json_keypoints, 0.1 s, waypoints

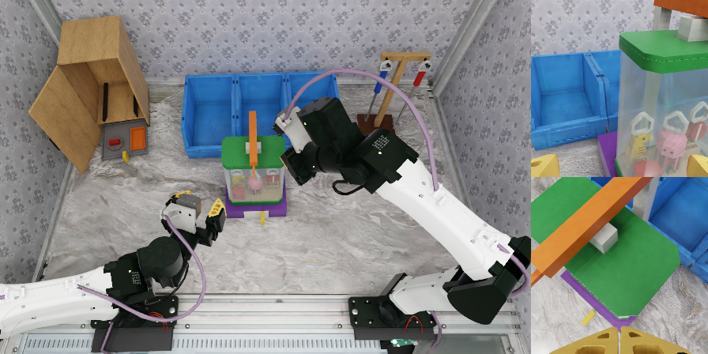R 256 -53 306, 49 47 -74, 70 -72 1, 0. L 200 132 217, 95 -30 -7, -30 -95 3, 64. Camera -153 -5 943, 49 0 -87, 0 -100 0
{"right": {"points": [197.4, -109.2, 394.5, 249.4, -46.2, 306.0, 263.4, -60.5, 306.3]}, "left": {"points": [86.0, 168.0, 226.2, 187.6, 92.2, 218.7, 212.6, 171.9, 216.0]}}

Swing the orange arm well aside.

{"right": {"points": [195.0, -95.7, 404.0, 240.0, -29.7, 313.9, 254.7, -43.3, 313.5]}, "left": {"points": [66.3, 151.1, 214.3, 162.1, 67.7, 217.2, 193.3, 145.6, 213.5]}}
